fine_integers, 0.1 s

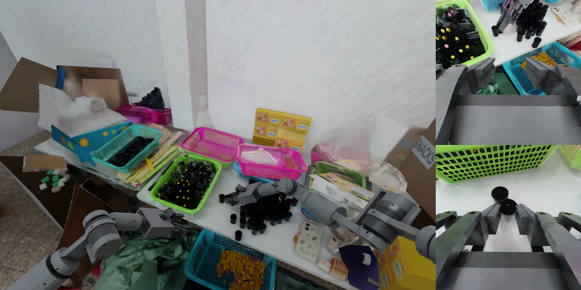R 758 -68 34, 41 55 -73, 80 -60 0, 25. L 553 119 147, 43 -53 -73, -77 -63 0, 51. Base. Camera 101 -1 872, 79 -1 -61, -1 -100 0
75762,-6843,3359,-23688,-11907,-9346,2522,55312,11875,14726,24039,-11369,9536,5103,0,0,0

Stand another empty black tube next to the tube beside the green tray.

75736,-6805,3345,-23688,-11907,-9346,4698,55311,11876,14726,24057,-11356,9521,5055,-3,0,-1
